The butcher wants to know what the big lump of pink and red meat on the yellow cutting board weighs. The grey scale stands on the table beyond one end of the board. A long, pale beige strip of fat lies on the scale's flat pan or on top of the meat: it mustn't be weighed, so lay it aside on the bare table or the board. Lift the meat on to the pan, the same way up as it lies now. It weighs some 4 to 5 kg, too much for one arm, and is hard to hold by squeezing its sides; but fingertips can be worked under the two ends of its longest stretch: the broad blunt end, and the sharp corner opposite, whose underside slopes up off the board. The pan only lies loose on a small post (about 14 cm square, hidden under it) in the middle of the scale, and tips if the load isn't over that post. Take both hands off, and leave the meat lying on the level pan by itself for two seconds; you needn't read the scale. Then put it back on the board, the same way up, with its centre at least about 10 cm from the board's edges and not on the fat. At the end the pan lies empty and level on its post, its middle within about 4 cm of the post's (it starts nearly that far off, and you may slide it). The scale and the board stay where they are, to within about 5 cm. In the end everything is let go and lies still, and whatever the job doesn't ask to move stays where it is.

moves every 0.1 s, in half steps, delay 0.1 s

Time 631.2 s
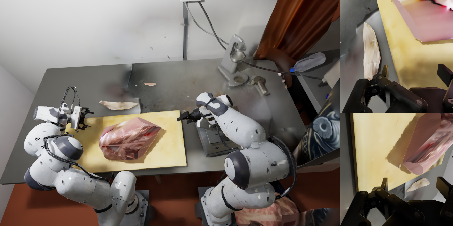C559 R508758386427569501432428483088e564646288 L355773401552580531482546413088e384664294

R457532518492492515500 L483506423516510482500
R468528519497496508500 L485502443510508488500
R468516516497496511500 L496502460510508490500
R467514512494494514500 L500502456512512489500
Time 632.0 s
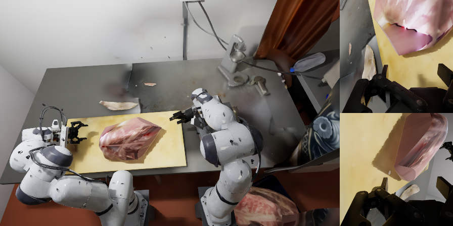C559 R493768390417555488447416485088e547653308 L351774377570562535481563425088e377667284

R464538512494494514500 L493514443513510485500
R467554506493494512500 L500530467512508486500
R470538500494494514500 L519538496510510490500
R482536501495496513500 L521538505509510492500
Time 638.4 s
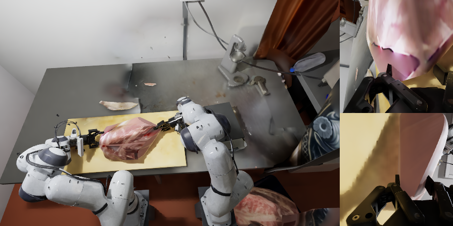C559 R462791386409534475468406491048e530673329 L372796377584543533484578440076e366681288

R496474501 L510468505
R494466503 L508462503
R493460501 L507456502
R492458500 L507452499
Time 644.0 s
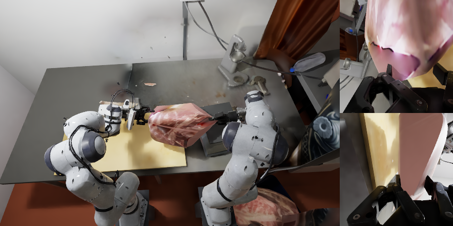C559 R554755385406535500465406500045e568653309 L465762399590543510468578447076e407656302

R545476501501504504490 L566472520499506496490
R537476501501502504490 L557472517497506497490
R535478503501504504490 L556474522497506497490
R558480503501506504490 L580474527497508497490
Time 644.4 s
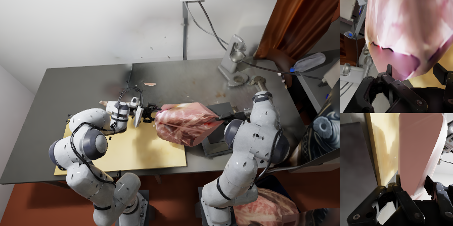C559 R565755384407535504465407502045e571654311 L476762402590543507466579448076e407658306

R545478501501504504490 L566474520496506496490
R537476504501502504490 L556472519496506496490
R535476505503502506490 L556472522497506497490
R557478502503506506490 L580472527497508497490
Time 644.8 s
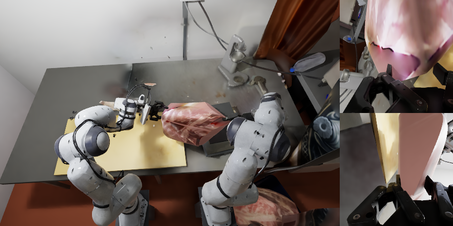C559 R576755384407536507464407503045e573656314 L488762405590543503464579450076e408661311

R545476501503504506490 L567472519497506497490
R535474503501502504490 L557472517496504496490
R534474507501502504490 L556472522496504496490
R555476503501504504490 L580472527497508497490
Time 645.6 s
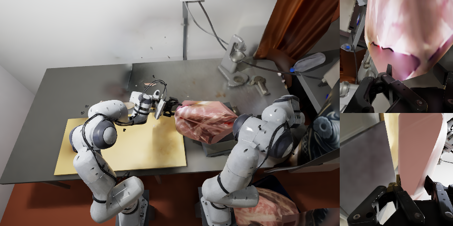C559 R597755383408536515465407506045e581662320 L511762411590543496460579453076e413668323

R544474503501504504490 L566470518497504497490
R537478504503502506490 L559472516496504498490
R537482507503502506490 L559474519
R554482507503504506490 L576476522496506496490
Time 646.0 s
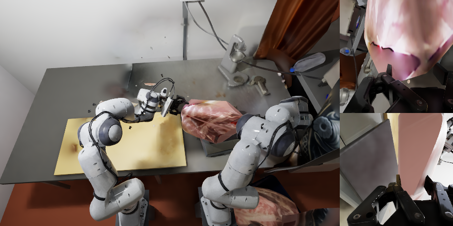C559 R608755383408536518465407507044e586665322 L523763414590543493459578454076e418673329

R562486505503504506490 L584480520497504497490
R556488507503502506490 L577482518
R528486512 L546478514
R517492509 L535486511496502496490
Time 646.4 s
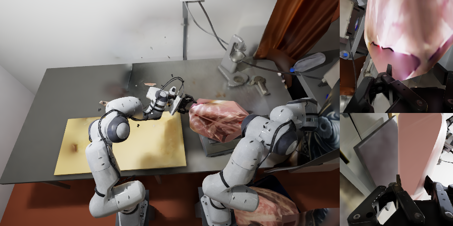C559 R621758383409535520466406508044e594672326 L537765417590543491457578455076e424679335

R512498507 L531492509496502496490
R512512507 L532502508
R510518505 L528508507
R497514503 L514504503
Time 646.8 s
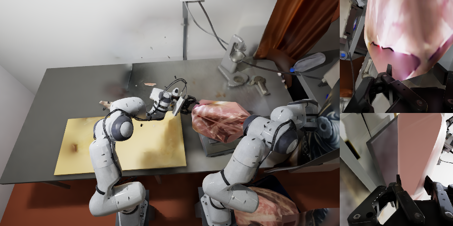C559 R625763384409535520466406508044e597677328 L541771417590543490457578455076e426684338

R491508505 L508496506
R491496505 L511484506
R493500501 L514484506
R493506501 L513490505
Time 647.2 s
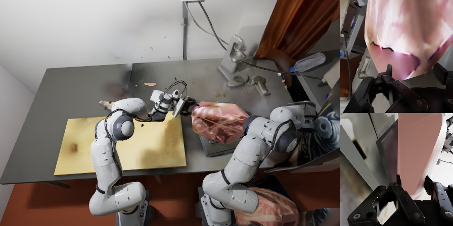C559 R625767384409535521466406508043e599679329 L541775417590543490457578454076e426686339

R493508501 L513492505
R496510501 L510496505
R496512501 L506500503
R500510500 L501502504
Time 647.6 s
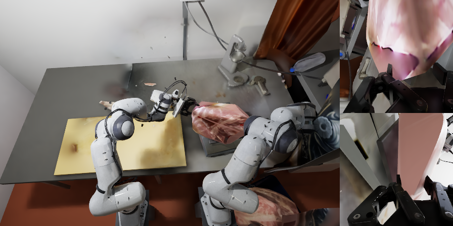C559 R626769384408533521468406508043e600681330 L541775418590542489458578454074e426687340

R504508499 L494502505
R506508497 L491502505
R507508496 L493502507
R507508496 L493502507
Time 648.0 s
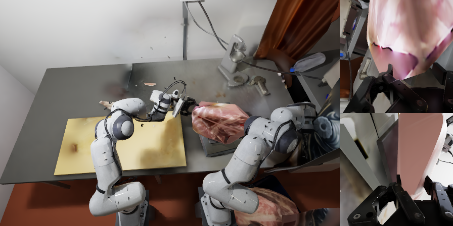C559 R626769384408533521468405507043e601681330 L541775418590541489458578454073e426687340

R507508496 L493502507
R506508497 L493502507
R506508497 L493502507
R506508497 L494502505
R506508497 L494502505
R506506497 L496502504500498500460
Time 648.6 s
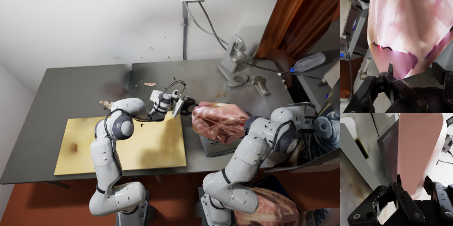C559 R626769384408532520468405507043e601682330 L540775418590541489458579454071e426687340

R506506497 L497500503500498500460
R506506497 L498500504500500500460
R506506497
R506506497
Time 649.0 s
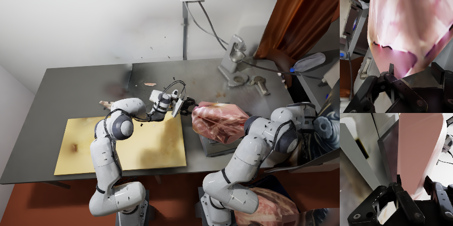C559 R626769384408532520468405506043e601682330 L540775418590541489458579454069e425687340

R506506497
R506506497
R506506497
R506506497
R506506497
R506504497499500499540 L501500501499498501520
R506504497499500499540 L501500501500498500521
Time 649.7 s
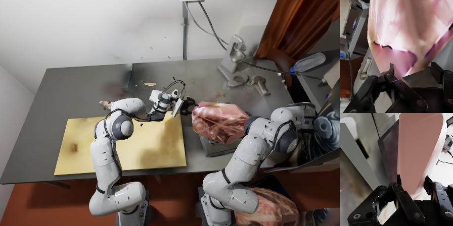C559 R626769384408532520468405506043e601682330 L540775418590541489458579454067e425687340

R506502497499502499540 L499498501501500501521
R500500497499502501536 L502496493500502500515
R500494500500502503527 L496496493500502500506
R503490503500500503518 L495496494
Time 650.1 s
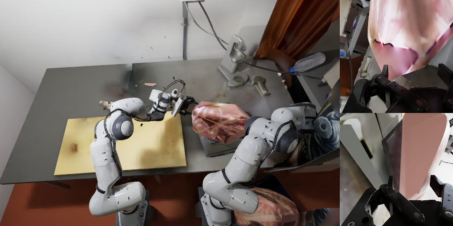C559 R627770384408534520466406507074e602682330 L539774419590542490458578454088e425687340

R508490500500500503509 L488496493
R511490498 L485496495
R521490496 L480496494
R528490495 L479496495
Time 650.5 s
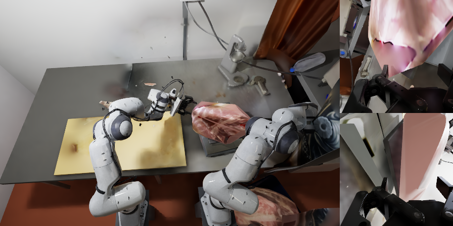C559 R630770383408534520466406506087e603684330 L536773420590542490458579454088e424686339

R531490493 L480498494
R527490494 L486500494
R519490496 L490502493
R513490499 L492500494
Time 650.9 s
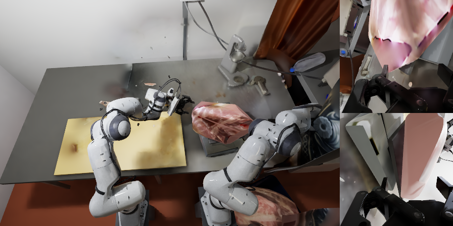C559 R637769382408534520466406506087e607687328 L532773420590542490459579454088e422685338

R510492499 L492500494
R507492499 L493500493
R507492499 L496502493
R507492499 L496500493
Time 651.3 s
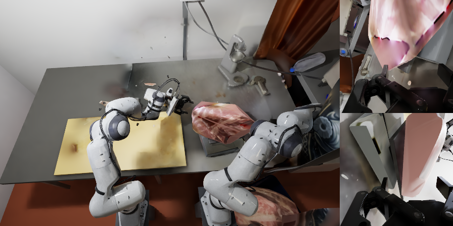C559 R640769381408534520466406506087e610689328 L531773420590542490459579454088e422685338

R510490499 L495498494
R507490499 L496500493
R501492501 L500502492
R496494501 L502502490
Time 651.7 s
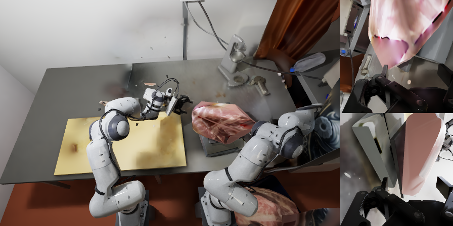C559 R642769381408534520466406506087e611690327 L529773420590542490459579454088e421684338

R494494503 L502500493
R496492501 L502500493
R496492501 L502500496
R497494503
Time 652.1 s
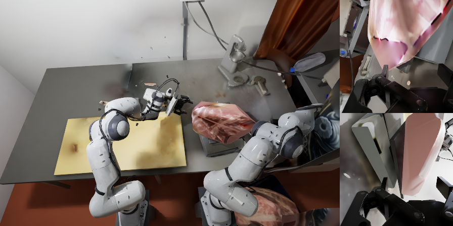C559 R642768381408534520467406506087e611690327 L530773419590542489458579454088e421684338

R499496501
hold
hold
hold
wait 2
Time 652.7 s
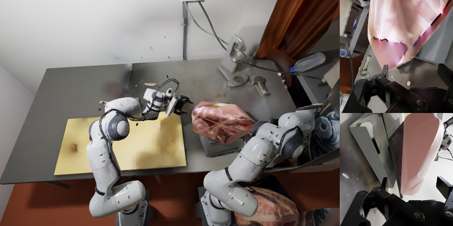C559 R642768381408533520467406506087e611690327 L530773419590542489458579454088e421684338

hold
hold
hold
hold
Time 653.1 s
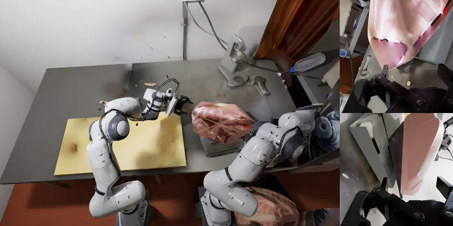C559 R642768381408533520467406506087e611690327 L530773419590542489458579454088e421684338

hold
hold
hold
hold
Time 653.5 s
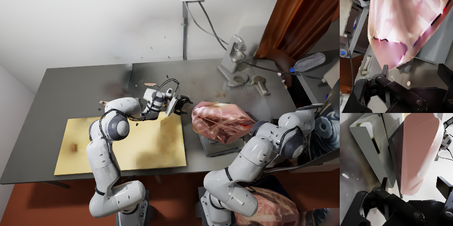C559 R642768381408533520468406506087e611690327 L530773419590542489458579454088e421684338

hold
hold
hold
hold
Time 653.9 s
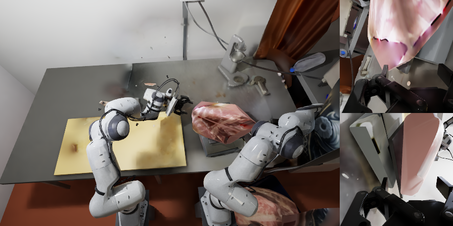C559 R642768381408533520468406506087e611690327 L530773419590542489458579454088e421684338

hold
hold
hold
hold
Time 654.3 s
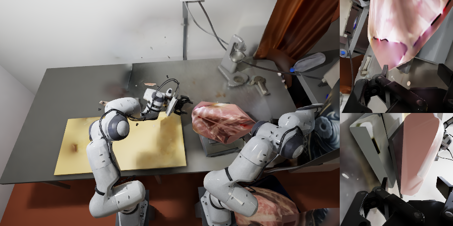C559 R642768381408533520468406506087e611690327 L530773419590542489458579454088e421684338

hold
hold
hold
R496502501 L506500500
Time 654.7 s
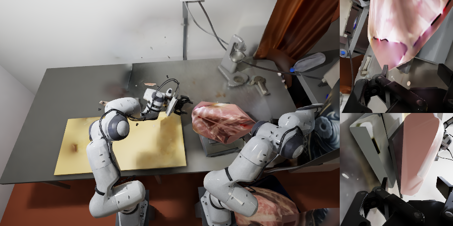C559 R642768381408533520468406506087e611690327 L530773419590542489458579454088e421684338

R493502501 L510500499
R486504500 L523502501
R480504499499502499500 L532504502
R477506499 L537504501
R476506498 L534504501499500501500
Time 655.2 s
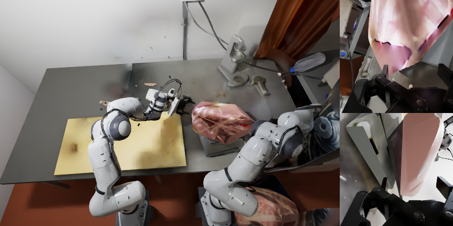C559 R639768381408533521468406507087e609688327 L535773419590541489458579455088e423685338

R475506499 L525502501
R475506499 L524504502
R476502501 L520506501
R476502501 L517504501
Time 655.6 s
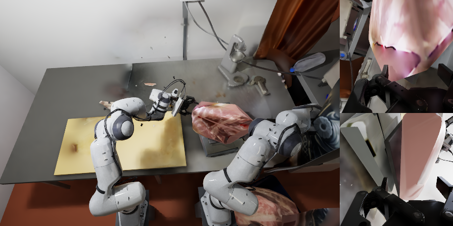C559 R633769382408533521468406508087e606684328 L540773418590541488458578454088e426686339

R476502501 L510502502
R477504502 L507500502
R484502501 L507500502
R489502500 L510500502
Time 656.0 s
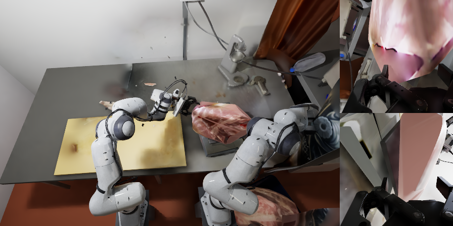C559 R629769383408533521468406508087e603682328 L542774418590542488458578454088e427687340

R489502500 L510500502
R484502501 L510498502
R489502500 L507498502
R493502498 L507496502
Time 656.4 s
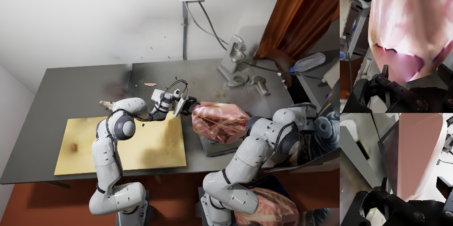C559 R626769383408533521468406508087e601680328 L543774418590542488458578454088e428687340

R496502498 L510496502
R496502498 L510496502
L508496500
L507496502
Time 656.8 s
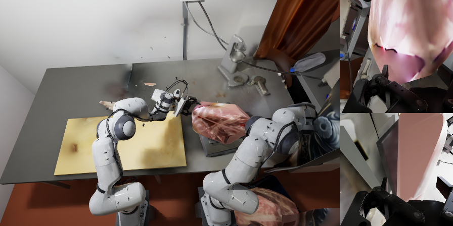C559 R625769384408533521468406508087e601680328 L543774418590542489458578454088e428687340

L506496500
L506496500
L506496500
L506496500
L506496500
L506496500
L504496499
L504496499
L504496499
L504496499
R500500500500502500460 L504496499500502500460
R500498500500502500460 L504496499500502500460
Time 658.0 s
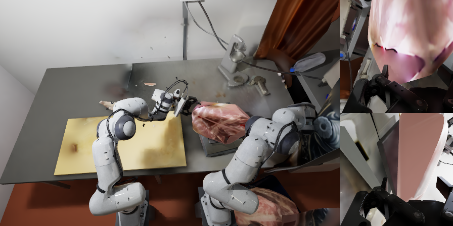C559 R625769383408534521467406507086e601679328 L543774418590542489458578454087e428687340

R500498500500500500460 L504494499499500499460
R500498503500500500460 L507492496499500499460
R500500503501500501460 L507490496499500499460
R497496503501500501460 L507490496499500499460
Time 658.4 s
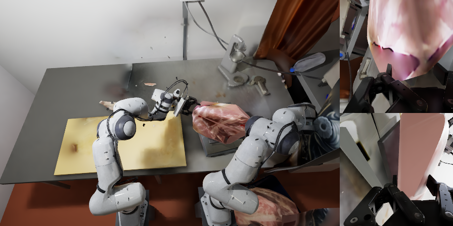C559 R625769383408534522467406508053e601679328 L543775419590543489457578455076e428688340

R499500501500500500460 L507488493499502499460
R496500498500500500460 L507488490499502499460
R493498493500500500460 L503486483
R489498486500500500460 L501484477
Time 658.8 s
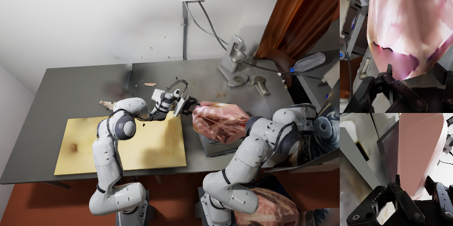C559 R625769383408533522468406508047e601679328 L543775419590543489457578455075e428687340

R486498480 L498482469
R485496478 L495480466
R486490483 L497476470
R488484484 L499470473
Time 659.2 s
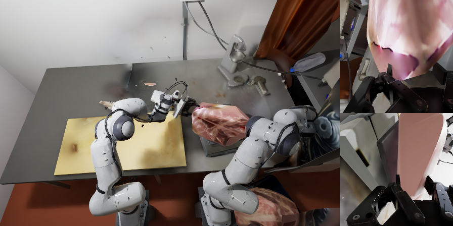C559 R624769379408533523468405508046e600677326 L541775415590543489457578455074e427685339

R489470488 L501460477
R492458491 L503450480
R492446497 L503444483
R493446498 L505446485
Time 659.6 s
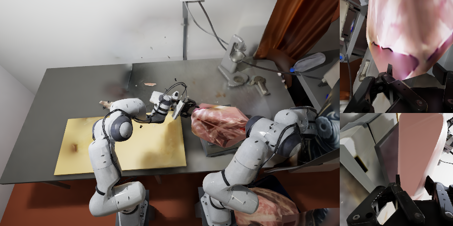C559 R623766376408534522468406508046e599674324 L540772412589543489456578456074e426682337

R493456498 L503456486
R493466501 L503464489
R494472503 L506468492
R493474504 L506470492
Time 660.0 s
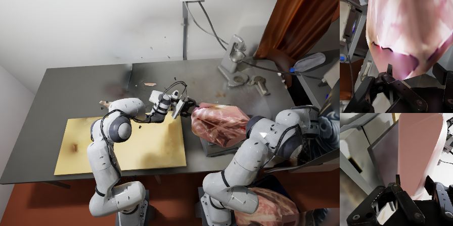C559 R623763375409534522467406508046e597671322 L540769411589543489457578456074e425679335

R496474504 L507470493
R496476504 L507472493
R494476505 L507472493
R494476505 L507472493
R494476505 L507472493
R494476505 L507470493
R494476505 L507470493
R494476505 L507472493
R496476504 L507472493
R496476504 L507470493
R496476504 L507470493
R487472504 L499470493
R481470504 L492468491
R460464504501496501490 L471464489497500497490
R446460504 L455460487
R431462502 L440462483497498497490
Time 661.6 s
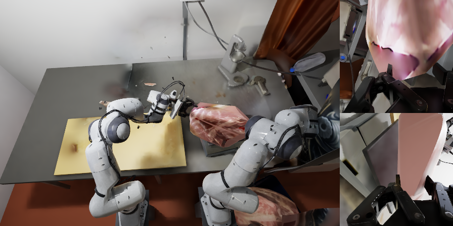C559 R618761375408534521467406508046e595668321 L535768411590543490457578455074e423677333

R426464500501496501490 L436464481
R434468499 L444468481496498496490
R435472504501496501490 L447468484
R433474502 L444468484497498497490
